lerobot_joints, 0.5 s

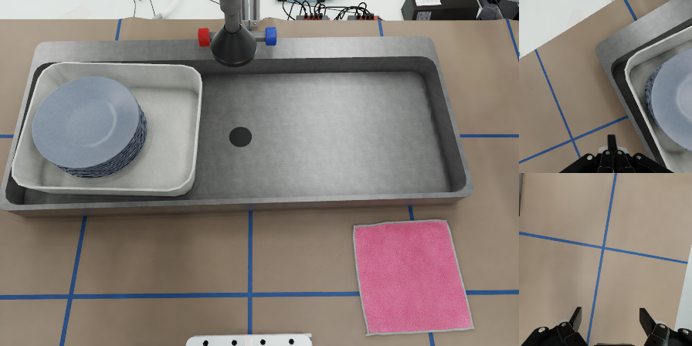R joints 86 -90 100 -99 125 -4, 485 -804 219, -4 -16 -99, 14 -98 16, 88. L joints -72 -109 -92 -89 -124 -1, 638 589 209, 10 12 -99, -43 -89 -15, 0. Camera 193 -13 801, 35 -2 -94, -2 -100 2
{"right_j1.pos": 86.3, "right_j2.pos": -90.4, "right_j3.pos": 100.1, "right_j4.pos": -98.7, "right_j5.pos": 124.6, "right_j6.pos": -4.0, "right_grip.pos": 100, "left_j1.pos": -72.1, "left_j2.pos": -109.3, "left_j3.pos": -91.8, "left_j4.pos": -89.5, "left_j5.pos": -124.2, "left_j6.pos": -1.2, "left_grip.pos": 0}

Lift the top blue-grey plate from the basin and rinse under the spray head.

{"right_j1.pos": 86.3, "right_j2.pos": -90.4, "right_j3.pos": 100.1, "right_j4.pos": -98.7, "right_j5.pos": 124.6, "right_j6.pos": -4.0, "right_grip.pos": 100, "left_j1.pos": -61.9, "left_j2.pos": -119.6, "left_j3.pos": -83.5, "left_j4.pos": -94.6, "left_j5.pos": -116.1, "left_j6.pos": 2.7, "left_grip.pos": 0}
